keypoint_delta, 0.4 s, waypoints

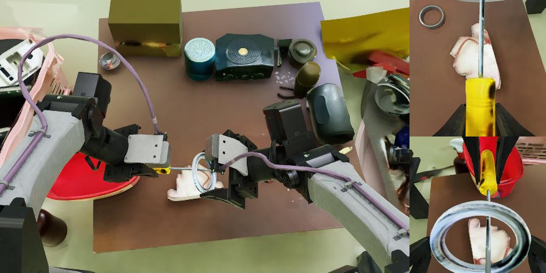R 11 711 237, -85 52 3, 5 2 100, 80. L -98 733 256, 60 80 -6, -8 -1 -100, 22. Camera 852, 0 92 40, 100 -1 0

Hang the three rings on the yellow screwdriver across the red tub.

R480519505503504550503502468 L500500500501501523497500479
